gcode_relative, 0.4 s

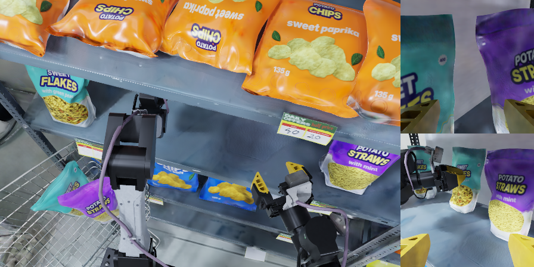R 264 -38 219, 82 58 -2, 58 -82 0, 68. L 519 178 194, 72 -69 10, -69 -72 -5, 55. Camera -92 34 1059, 43 12 -89, 27 -96 0

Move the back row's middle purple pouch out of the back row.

T1 G91 G1 X0.0 Y0.0 Z0.0 A0.0 B0.0 C0.0 S66.6
T2 G91 G1 X33.5 Y-24.1 Z39.9 A-2.0 B-3.8 C-16.9 S69.4
